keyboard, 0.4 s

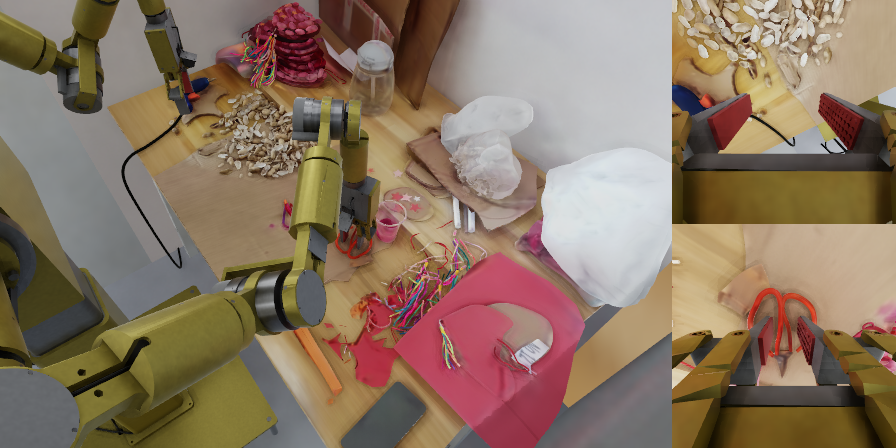R 33 855 590, 2 100 4, -89 -1 46, 28. L -351 732 895, 5 100 -4, 10 -4 -99, 73. Camera 857, 0 81 59, 100 0 0

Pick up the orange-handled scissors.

R> d1 f2 s2 x6 L> d59 r17 s66 k1 e24 l3 x7
